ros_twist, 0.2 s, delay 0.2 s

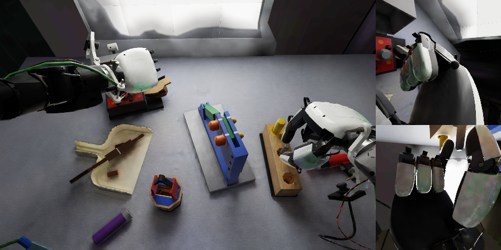R 393 -164 74, 24 84 -50, -96 27 0, 26, tips 47 97 69, 48 47 72, 23 73 8, 36 71 -7, 49 71 -22. L 598 190 68, 25 13 -96, 50 -87 2, 30, tips 27 -101 76, 28 -44 79, 18 -73 13, 35 -70 1, 50 -70 -13. Camera 166 30 500, 57 2 -82, -2 -100 -4

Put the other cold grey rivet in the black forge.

right_twist: {linear: {x: -0.002, y: 0.001, z: -0.002}, angular: {x: 0.00, y: 0.00, z: 0.00}}
right_gripper: {position: 0.032}
right_thumb: {thumb_x: 0.000, thumb_y: 0.000, thumb_z: 0.000}
right_index: {index_x: 0.000, index_y: 0.000, index_z: 0.000}
right_middle: {middle_x: 0.000, middle_y: 0.000, middle_z: 0.000}
right_ring: {ring_x: 0.000, ring_y: 0.000, ring_z: 0.000}
right_little: {little_x: 0.000, little_y: 0.000, little_z: 0.000}
left_twist: {linear: {x: 0.000, y: 0.000, z: 0.000}, angular: {x: 0.00, y: 0.00, z: 0.00}}
left_gripper: {position: 0.036}
left_thumb: {thumb_x: 0.000, thumb_y: 0.000, thumb_z: 0.000}
left_index: {index_x: 0.000, index_y: 0.000, index_z: 0.000}
left_middle: {middle_x: 0.000, middle_y: 0.000, middle_z: 0.000}
left_ring: {ring_x: 0.000, ring_y: 0.000, ring_z: 0.000}
left_little: {little_x: 0.000, little_y: 0.000, little_z: 0.000}
